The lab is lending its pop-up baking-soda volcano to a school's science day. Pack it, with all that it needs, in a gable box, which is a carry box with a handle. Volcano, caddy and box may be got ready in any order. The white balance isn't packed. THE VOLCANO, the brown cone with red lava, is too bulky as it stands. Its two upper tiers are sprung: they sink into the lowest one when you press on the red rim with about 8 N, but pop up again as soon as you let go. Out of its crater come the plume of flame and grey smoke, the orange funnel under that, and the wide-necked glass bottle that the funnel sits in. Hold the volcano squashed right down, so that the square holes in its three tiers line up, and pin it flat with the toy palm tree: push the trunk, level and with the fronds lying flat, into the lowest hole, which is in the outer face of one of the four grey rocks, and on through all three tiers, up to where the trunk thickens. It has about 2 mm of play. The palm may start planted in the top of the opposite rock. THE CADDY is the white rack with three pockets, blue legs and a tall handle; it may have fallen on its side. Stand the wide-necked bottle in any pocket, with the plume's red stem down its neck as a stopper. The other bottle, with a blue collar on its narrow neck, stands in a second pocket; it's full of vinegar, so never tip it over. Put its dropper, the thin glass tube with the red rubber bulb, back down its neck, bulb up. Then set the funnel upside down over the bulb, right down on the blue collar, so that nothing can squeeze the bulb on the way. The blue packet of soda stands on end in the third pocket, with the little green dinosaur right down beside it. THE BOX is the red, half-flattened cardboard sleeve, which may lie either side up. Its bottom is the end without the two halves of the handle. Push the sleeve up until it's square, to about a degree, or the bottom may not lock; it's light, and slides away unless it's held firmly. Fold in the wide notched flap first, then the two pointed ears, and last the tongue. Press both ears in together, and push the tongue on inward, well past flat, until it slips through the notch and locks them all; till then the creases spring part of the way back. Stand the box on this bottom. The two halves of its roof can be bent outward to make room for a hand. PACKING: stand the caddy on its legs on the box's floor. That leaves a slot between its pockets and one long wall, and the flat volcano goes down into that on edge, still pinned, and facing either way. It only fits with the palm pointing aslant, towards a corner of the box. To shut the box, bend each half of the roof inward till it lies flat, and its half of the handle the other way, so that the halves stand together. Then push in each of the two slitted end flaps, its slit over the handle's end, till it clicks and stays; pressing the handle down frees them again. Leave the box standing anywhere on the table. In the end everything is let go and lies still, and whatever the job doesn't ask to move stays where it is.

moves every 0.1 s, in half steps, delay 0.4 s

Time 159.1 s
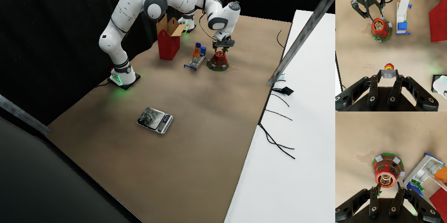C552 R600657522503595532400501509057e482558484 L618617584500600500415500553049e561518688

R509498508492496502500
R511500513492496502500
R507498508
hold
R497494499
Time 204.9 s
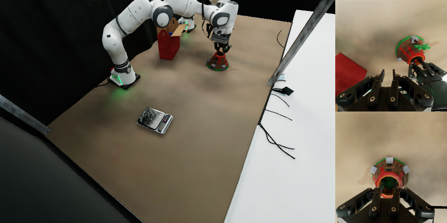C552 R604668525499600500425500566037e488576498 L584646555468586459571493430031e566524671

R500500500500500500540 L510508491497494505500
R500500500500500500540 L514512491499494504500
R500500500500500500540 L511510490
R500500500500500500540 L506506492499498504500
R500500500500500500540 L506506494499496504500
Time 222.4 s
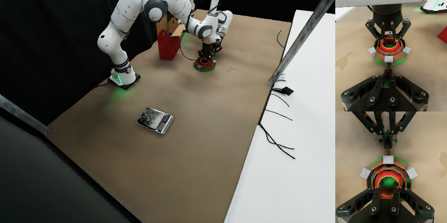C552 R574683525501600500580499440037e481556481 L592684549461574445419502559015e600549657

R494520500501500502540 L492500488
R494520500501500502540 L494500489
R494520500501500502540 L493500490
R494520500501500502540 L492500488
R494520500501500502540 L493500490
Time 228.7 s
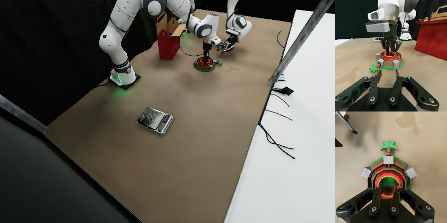C552 R575682525500600500497500400037e480554487 L608674548423535447443499582050e619569663

R500500500500500500482 L503502503
R499502498500500500482
R499502498500500500482
hold
hold
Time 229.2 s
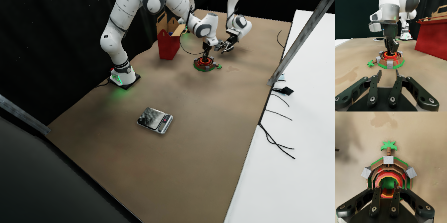C552 R575682525500600500457500410037e479553490 L608674549423535446442499582050e619569664

hold
R499500498500500500486
hold
hold
R500500500
hold
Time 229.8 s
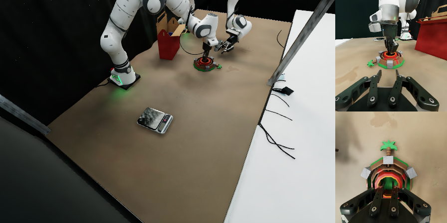C552 R575683525500600500457500410022e479553490 L608674549423535446442499582050e619569664

hold
hold
R500498500
L500498500
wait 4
R498470501 L482508489
R498440501 L464516478
R498446501 L468518479
R489460491501500502515 L475514481
R483472480501500502515 L480510483
R471468461502500499512 L472514478
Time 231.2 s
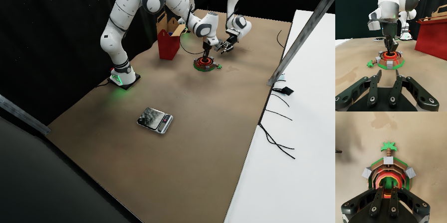C552 R575679525500600500457500410021e478552490 L606675548423535447443499582050e619569663

R460470454 L469518474
R454488450 L474514477
R461490450 L477512480
R461482452 L475512481
R459480450 L474514479
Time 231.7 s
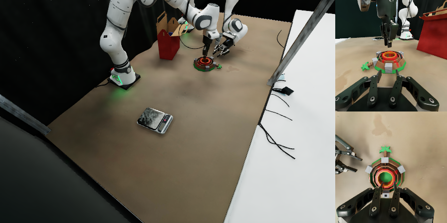C552 R571668520500600499457499410035e471543488 L598679543423535447443499582050e618572659

R457484453 L485508486
R459486452 L498504494
R459484452 L504498501500500500460
R459484452 L503498501500500500460
R459484452 L498500501500500500460
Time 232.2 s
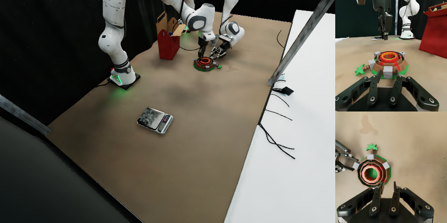C552 R561663506500600500457500410035e461534483 L592682538423536447443499582050e617574656

R461486452 L498500501500500500462
R461484450 L498500501500500500470
R459484450 L498500501500500500470
R459484450 L498500501500500500470
R461484450
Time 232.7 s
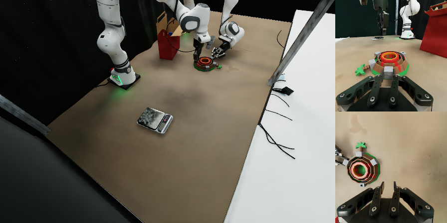C552 R550659493500600500457500410035e451527480 L592682537424536446442499582031e616575655

R461486450
R461484450
R459484450
R459484450
R459484450
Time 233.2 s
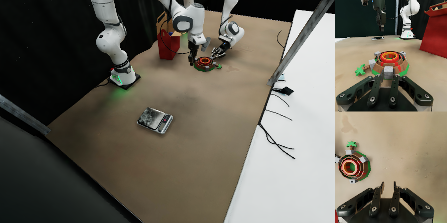C552 R541655481500600500457500410035e441523479 L592682537424536446442499582031e616575655

R459484450
R459484450
R459486450
R461486450
R460484448
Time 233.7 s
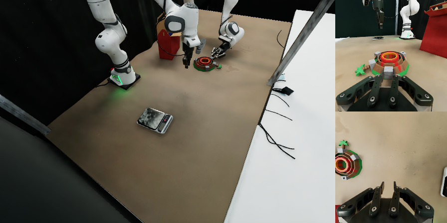C552 R530650466500600500457500410035e430519480 L592682538424536446442499582031e616575655

R462484453
R467488462
R476492472
R486496483
R489496485
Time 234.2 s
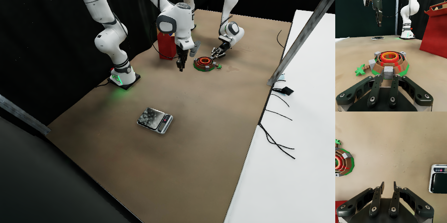C552 R519646452500600500457500410035e421518481 L592682538424536446442499582031e616575655

R487496485
R485496480
R486496483
R490498489
R493498492
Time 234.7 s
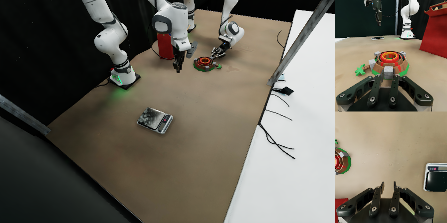C552 R515644447500600501457501410035e417517481 L592682538424536446442499582031e616575655

R493498490
R490498489
R489498487
R493498492
R497500497
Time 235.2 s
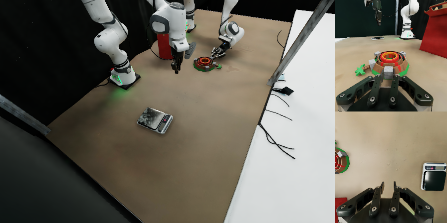C552 R513643444500600501457501410035e415517481 L592682538424536446442499582031e616575655

hold
hold
L502474499510500486490
L502446499519500473490
L498424501526500464490
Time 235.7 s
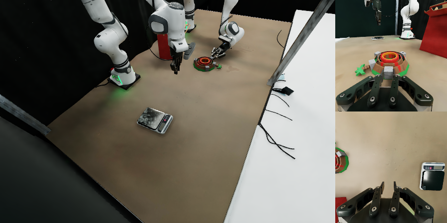C552 R511642442500600501457501410035e415517481 L592682538424536446442499582031e616575655

L495428504526500469490
L501450508524502469490
L506452506522502470490
L504450507524500469490
L502450506523500467490
L504456505523500467490
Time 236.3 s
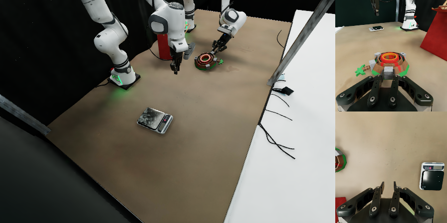C552 R511642442500600500457500409035e414517482 L591668537436562455442500582031e602553655

L506458504525498467490
L506460506526498469490
L508460504524500469490
L508462504523500467490
L509464503525500467490
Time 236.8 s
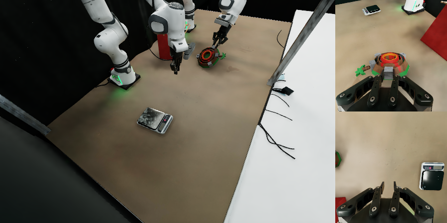C552 R511642442500600500457500410035e414517482 L592655537457585470443500582031e585539656

L505458503525500467490
L509452501523498467490
L509448503523498467490
L506446504523500467490
L487438506516484478490
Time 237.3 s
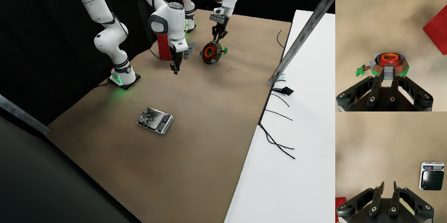C552 R511642442500600500457500410035e414517482 L592645538484598490443499582031e574535655

L470434512508470487490
L461430521504464494490
L457426524504462494490
L454428521503464495490
L454430521503462495490
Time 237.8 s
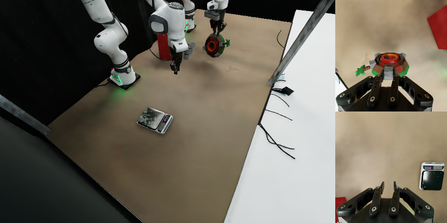C552 R511642442500600500457500410035e414517482 L590630539507599507436499577031e566535652

L454428521503462495490
L456426520504462494490
L454428519504462494490
L454430519505462496490
L454428521505462496490
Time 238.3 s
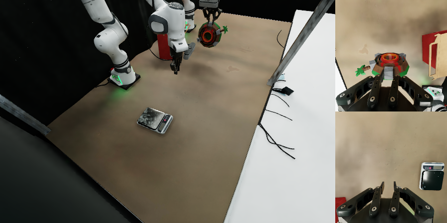C552 R511642442500600500457500410035e414517482 L577611545508599513413501550031e561531657

L456426520505462496490
L454428519505462496490
L453430517506462498490
L455430517506462498490
L455428517506462498490
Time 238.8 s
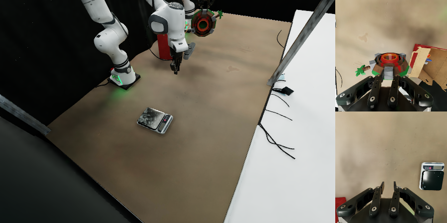C552 R511642442500600500457500410035e414517482 L564592550506598519401503517031e557531657

L454432519506462498490
L451436518506462498490
L451460518506464498490
L447480519506466500490
L446506522504468501490
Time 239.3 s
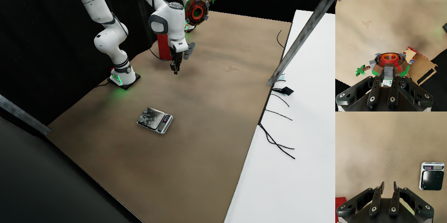C552 R511642442500600500457500410035e414517482 L550574556500597524402504482031e554534652

L447514523504470501490
L447522525504470499490
L447524523504468499490
L448528521503470501490
L450524522503474501490
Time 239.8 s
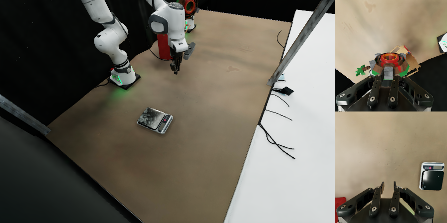C552 R511642442500600500457500410035e414517482 L535567561492596528412506453031e551536650

L450522522503474501490
L447522519503474501490
L449524518503474501490
L454524519502474499490
L452522520503474501490
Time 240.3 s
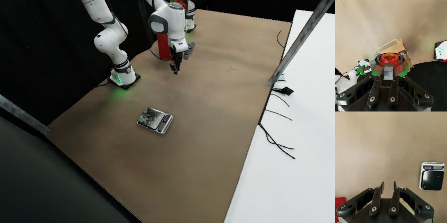C552 R511642442500600500457500410035e414517482 L522573567484595528426507433031e549529660

L450522522501474502490
L475514512500484500490
L480512511500488500490
L477510507502484499490
L470514510503484501490
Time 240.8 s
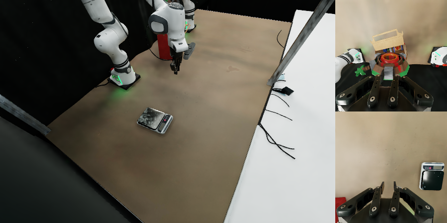C552 R511642442500600500457500410035e414517482 L506579572476594526445509417031e548525668

L482508508500490500490
L491504505500492500490
L491506505500490500490
L485508507502492499490
L487508504500494500490
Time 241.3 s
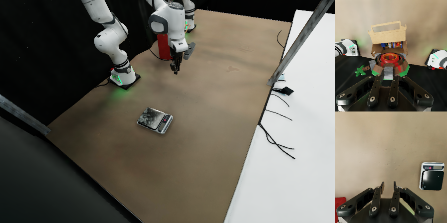C552 R511642442500600500457500410035e414517482 L498582575472593524456509411031e548523673

L492504502500494500490
L494504502500492500490
L491504505500492500490
L490504503
L497504503
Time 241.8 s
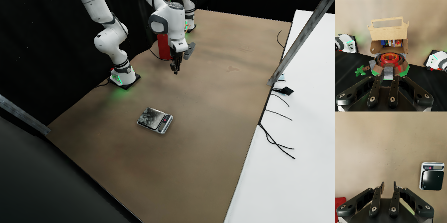C552 R511642442500600500457500410035e414517482 L495583577470593522461510408031e548522675

hold
hold
hold
hold
hold
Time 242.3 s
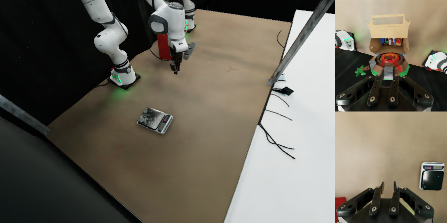C552 R511642442500600500457500410035e414517482 L493584578469593521464509407031e548521676

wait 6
L498516501501500496490
L496530501500500494490
L492540501498500494490
L494540500498500494490
L494544502
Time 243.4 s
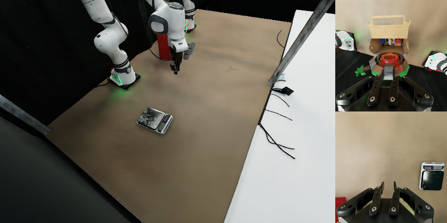C552 R511642442500600500457500410035e414517482 L493585578470593521465510407031e548521676

L492548502
L492556501
L492558502
L490560503
L492562502
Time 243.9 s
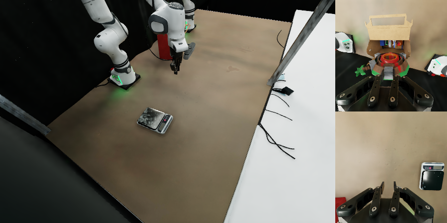C552 R511642442500600500457500410035e414517482 L492594578474594521465511407031e547521676

L494568500
L496570499
L494570500
L496568499
L496556499
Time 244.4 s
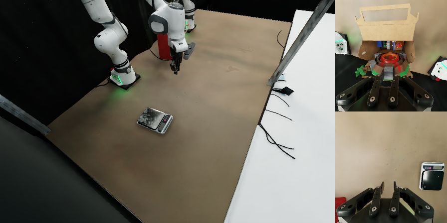C552 R511642442500600500457500410035e414517482 L491611579475595520466511407031e546522675

L497544499
L498534501
L498534501
L498538501
L497536499
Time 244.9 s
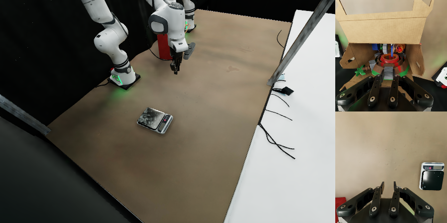C552 R511642442500600500457500410035e414517482 L490628579475595520466511407031e545524671

L497522499
L498514501
L498512501
L498512501
L497512499
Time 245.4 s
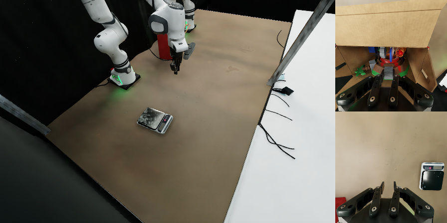C552 R511642442500600500457500410035e414517482 L490637579475595520466511407031e545525668

L498510501
L500512500
L500514500
L498514501
L498512501
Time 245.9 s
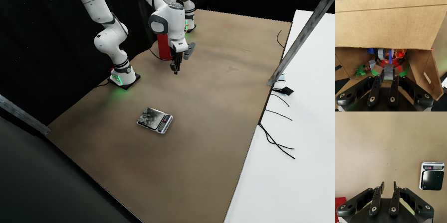C552 R511642442500600500457500410035e414517482 L490640579475595520466511407031e544525667

L498506501
hold
hold
hold
L499500498500500500514
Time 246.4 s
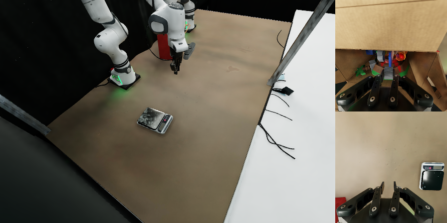C552 R511642442500600500457500410035e414517482 L490643580475595520466511407031e544526666

L499500498500500500514
L499500498500500500514
L500502500500500500508
hold
hold
hold
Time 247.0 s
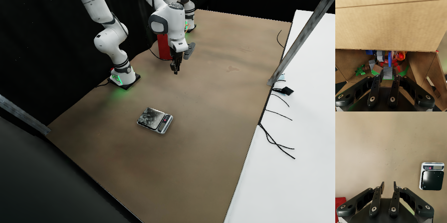C552 R511642442500600500457500410035e414517482 L490643580474595520466511407036e544526666

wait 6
L500468500
L500436500
L501412502
L501418504
L503430501
L502428499
